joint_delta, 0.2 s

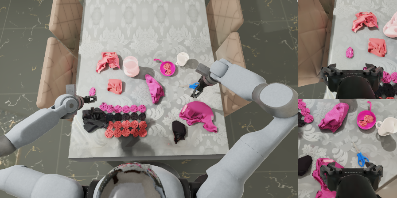R joints 48 51 -125 84 78 -23 -33, 524 -293 98, 11 21 -97, 87 -50 -1, 100. L joints -9 -16 72 -110 -121 27 -43, 491 318 91, 46 -2 -89, 1 -100 3, 101. Camera 56 -40 1236, 34 1 -94, -2 -100 -1

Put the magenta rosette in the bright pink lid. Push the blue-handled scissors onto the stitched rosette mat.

R464540495421439577425501 L515489510524573480551501
